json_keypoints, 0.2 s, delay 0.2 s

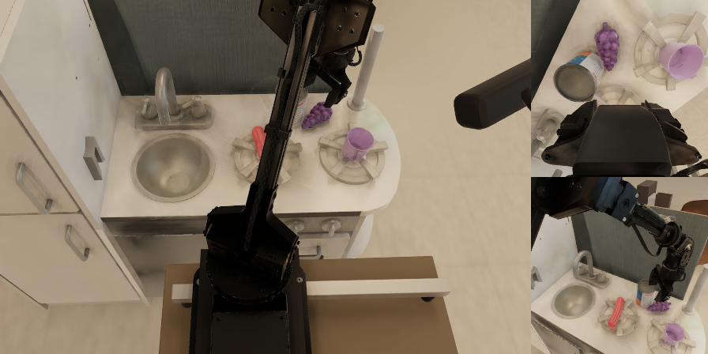R 350 -128 138, -8 16 -98, -78 -62 -4, 50. Camera -200 1 718, 54 -4 -84, -3 -100 3
{"arm": {"points": [359.7, -147.6, 255.9, 378.1, -106.2, 139.3, 322.9, -149.9, 136.4]}}

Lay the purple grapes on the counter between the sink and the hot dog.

{"arm": {"points": [398.2, -167.2, 224.0, 421.8, -130.4, 106.9, 364.7, -171.4, 103.6]}}
